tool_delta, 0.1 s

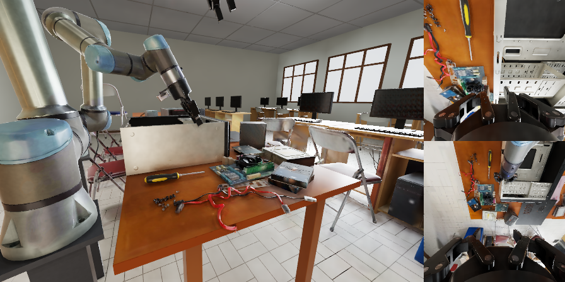R 50 -287 660, 38 91 19, -40 -3 92, 82. L -59 84 682, 44 88 18, -38 0 92, 42. Camera 271, 0 24 97, 100 0 0

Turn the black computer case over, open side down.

R500500500500500500501 L500501507500500500501
